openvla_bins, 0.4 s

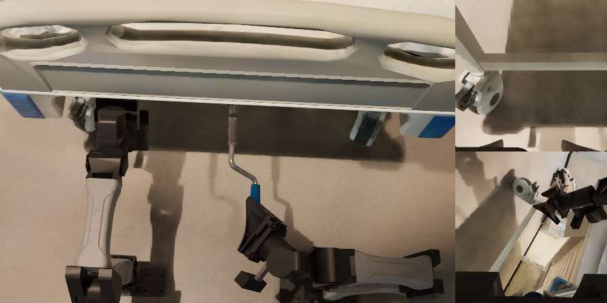R 57 112 1312, -65 -54 54, -45 -30 -84, 23. L -248 -44 1495, 2 -47 88, 100 5 0, 74. Camera 1618, 0 -34 -94

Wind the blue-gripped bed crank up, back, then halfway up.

88 123 119 129 105 137 0 128 128 128 128 128 128 254
